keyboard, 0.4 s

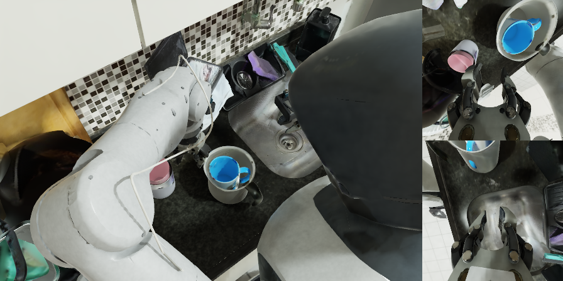R 208 824 536, -52 82 -25, -43 0 90, 27. L -47 765 402, 4 100 -2, 93 -5 -37, 39. Camera 1107, 0 86 51, 100 0 0

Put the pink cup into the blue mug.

L> a59 f29 w6 q10
